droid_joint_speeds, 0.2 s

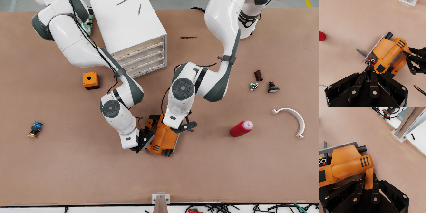R joints 26 65 8 -60 1 144 -25, 725 -60 47, 23 30 -93, 79 -61 0, 25. L joints -50 51 21 -67 -17 115 -46, 621 90 128, 1 1 -100, 31 -95 -1, 10. Camera 868 15 1010, -34 -1 -94, 1 100 -1

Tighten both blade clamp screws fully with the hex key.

[0.00, 0.00, 0.00, 0.00, 0.00, 0.00, 0.00, 1.00, -0.10, 0.03, 0.16, -0.02, -0.15, -0.02, -1.18, 1.00]
